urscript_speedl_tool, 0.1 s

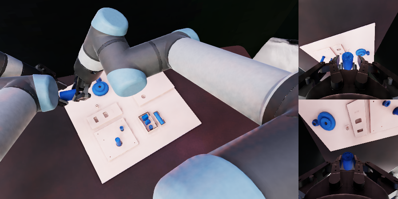R -223 618 365, -49 87 -12, 23 0 -97, 31. L -267 618 358, 48 87 12, -23 -1 97, 52. Camera 753, 0 88 48, 100 0 0

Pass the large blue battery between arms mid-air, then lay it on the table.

speedl(in_tool([0.000, 0.000, 0.000, 0.00, 0.00, 0.00]), a=5) # right
rq_move(255) # right
speedl(in_tool([0.000, 0.000, 0.000, 0.01, 0.02, -0.03]), a=5) # left
rq_move(219) # left
